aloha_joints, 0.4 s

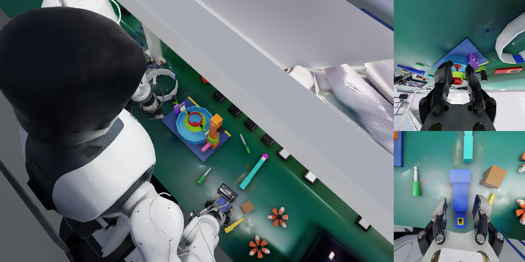R joints 12 38 -66 -140 -44 22 18, 189 -325 50, 59 7 -80, 12 -99 1, 63. L joints -49 -83 70 -134 128 -11 -7, 260 115 122, 14 -22 -96, 70 71 -6, 27. Camera 54 -318 1131, 24 25 -94, 71 -70 0
[-0.861, -1.453, 1.222, -2.346, 2.231, -0.200, -0.115, 0.22, 0.206, 0.665, -1.158, -2.438, -0.775, 0.387, 0.320, 0.53]

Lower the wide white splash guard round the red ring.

[-0.823, -1.386, 1.345, -2.321, 2.224, -0.206, -0.172, 0.22, 0.206, 0.665, -1.158, -2.438, -0.775, 0.387, 0.320, 0.53]
